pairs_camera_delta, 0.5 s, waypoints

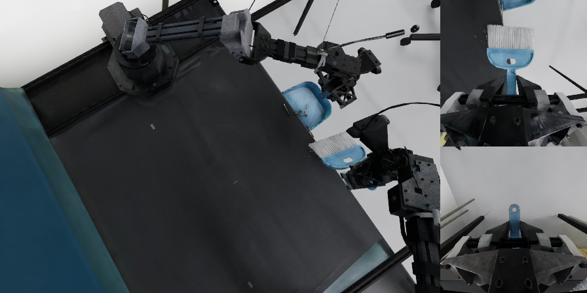R 368 -183 890, 10 11 99, 53 84 -15, 22. L 365 65 677, 3 14 99, 92 -38 2, 24. Camera 792, 0 -18 -98

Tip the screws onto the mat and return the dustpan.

R: position x=-1 y=+10 z=-8 rotation rx=+0.1 ry=+0.3 rz=+1.4 grip=-22 | L: position x=+50 y=-23 z=+10 rotation rx=-0.2 ry=-1.2 rz=-8.1 grip=-24
